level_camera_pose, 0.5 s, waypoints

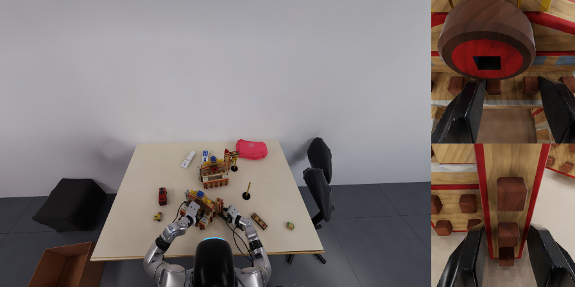R 36 965 396, -82 26 51, 53 0 85, 31. L -79 911 386, 44 51 74, 86 1 -52, 45. Camera 1004, 0 72 70, 100 -1 0
R509741349418526551553500585031 L480728346544551574586501448045

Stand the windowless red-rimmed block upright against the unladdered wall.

R510741348418526551553499585000 L480728346544551574585501448000
